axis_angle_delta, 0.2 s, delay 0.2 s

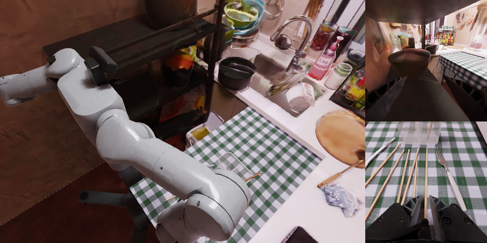R 116 -396 34, 50 0 -87, -1 -100 0, 15. L 250 406 210, 90 -36 -26, -37 -93 0, 82. Camera -65 -520 966, 39 48 -79, 78 -63 0

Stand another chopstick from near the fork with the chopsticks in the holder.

right position: 0.0 0.1 -0.6; rotation: -0.58 -0.01 -0.81 0.1; gripper: 1.6
left gripper: 8.3
